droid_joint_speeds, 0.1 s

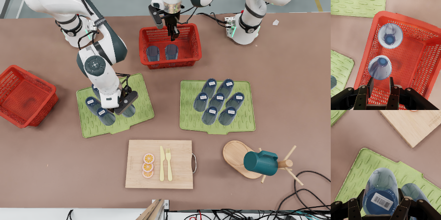R joints 36 22 -4 -107 5 130 -17, 525 -170 151, -2 4 -100, 74 -67 -4, 66. L joints -34 -8 -37 -136 -3 131 -1, 171 68 217, 3 -2 -100, -93 -38 -3, 37. Camera 891 64 1040, -35 -3 -93, 0 100 -3

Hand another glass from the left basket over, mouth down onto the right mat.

[-0.01, 0.05, -0.01, -0.08, 0.03, 0.14, -0.05, 0.71, -0.03, 0.07, -0.05, -0.05, 0.05, 0.13, -0.13, 0.60]
